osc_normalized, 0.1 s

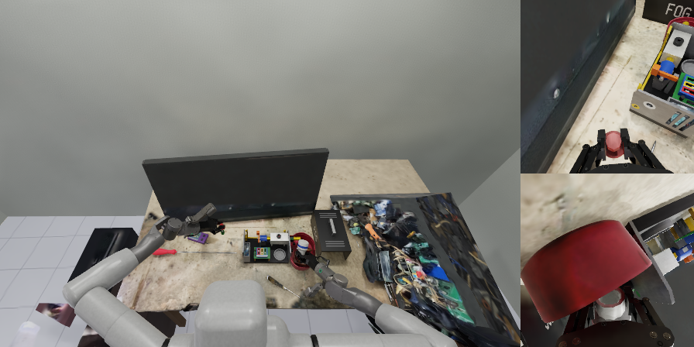R 421 -260 71, 77 39 -50, -19 89 40, 36. L 525 129 164, 43 -69 -58, -85 -53 0, 19. Camera -82 -40 1149, 70 -2 -72, -2 -100 1

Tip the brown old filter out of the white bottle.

[0.001, -0.005, 0.005, 0.094, 0.044, -0.067, 1.00, 0.000, 0.000, 0.000, 0.000, 0.000, 0.000, 1.00]
